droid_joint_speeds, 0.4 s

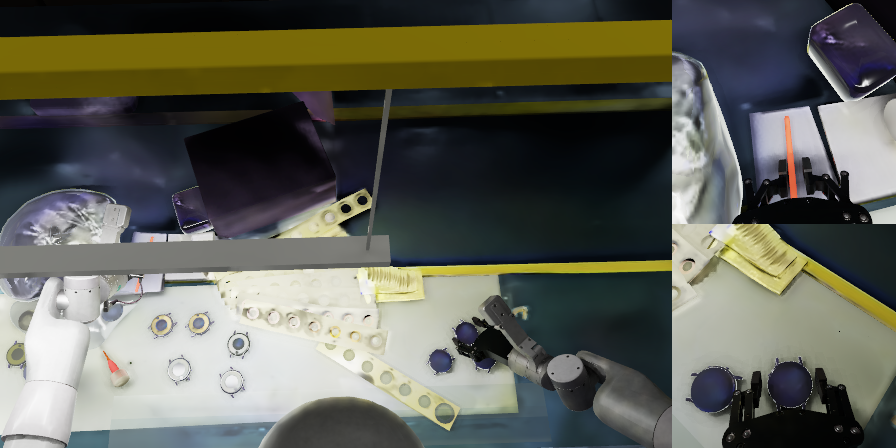R joints 74 86 -130 -112 60 -3 1, 318 -274 28, 52 46 -72, 65 -76 -1, 56. L joints -20 54 29 -75 -52 42 -8, 518 423 29, 57 -10 -81, -16 -99 0, 16. Camera 79 12 1181, 40 -2 -92, -5 -100 0

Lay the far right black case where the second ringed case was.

[0.14, 0.58, 0.19, -0.32, -0.19, 0.31, 0.37, 0.21, 0.30, 0.32, -0.30, -0.47, -0.33, 0.17, 0.17, 0.78]
